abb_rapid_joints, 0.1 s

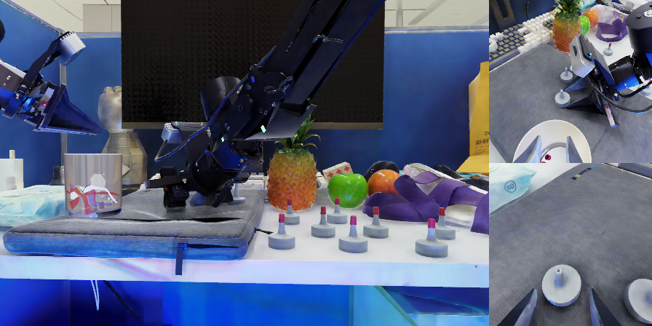R joints 35 141 103 10 -5 -3, 543 86 34, 66 55 -51, 63 -77 -1, 43. L joints 3 107 74 -8 50 34, 481 201 148, 52 -74 -42, -81 -59 3, 21. Camera -25 -14 116, 100 -1 -3, -1 -100 0
T_ROB_R: MoveAbsJ [35.5,141.2,102.9,9.5,-4.6,-2.6], vmax, fine, tool0;
T_ROB_R: g_MoveTo 43.3;
T_ROB_L: MoveAbsJ [3.1,107.0,73.6,-7.5,49.9,34.0], vmax, fine, tool0;
T_ROB_L: g_MoveTo 21.3;

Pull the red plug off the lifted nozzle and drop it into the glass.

T_ROB_R: MoveAbsJ [34.0,130.4,90.1,11.6,-5.4,-3.3], vmax, fine, tool0;
T_ROB_R: g_MoveTo 44.3;
T_ROB_L: MoveAbsJ [1.0,102.3,71.8,-8.1,48.5,32.1], vmax, fine, tool0;
T_ROB_L: g_MoveTo 22.3;
